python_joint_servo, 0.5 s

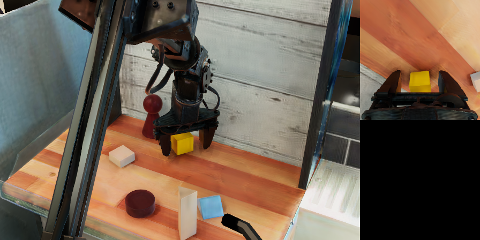R joints 15 48 -12 11 43 -39, 425 132 20, 13 14 -98, -73 68 0, 55. Camera -142 -185 513, 71 41 -57, 50 -87 0
arm.servo_j([0.264, 0.839, -0.210, 0.186, 0.758, -0.677])
arm.gripper.move(0.055)

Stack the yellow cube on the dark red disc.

arm.servo_j([0.265, 0.849, -0.218, 0.179, 0.763, -0.662])
arm.gripper.move(0.056)
